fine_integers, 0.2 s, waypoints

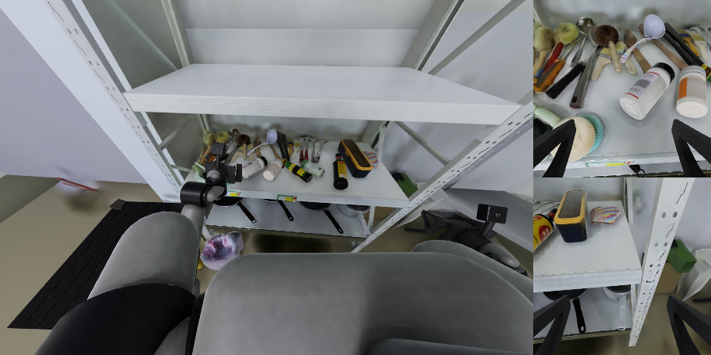R 316 -520 122, 93 -18 -31, -19 -98 0, 89. L 523 205 158, 90 -14 -41, -15 -99 1, 89. Base. Camera 65 59 563, 70 -1 -72, -1 -100 0
31625,-51951,12206,24484,-2317,17734,8889,52339,20516,15802,25587,-1793,16598,8930,0,0,0

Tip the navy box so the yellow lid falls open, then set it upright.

31701,-51854,12218,24528,-2294,17621,8889,52323,20450,15744,25509,-1742,16445,8930,1689,978,75
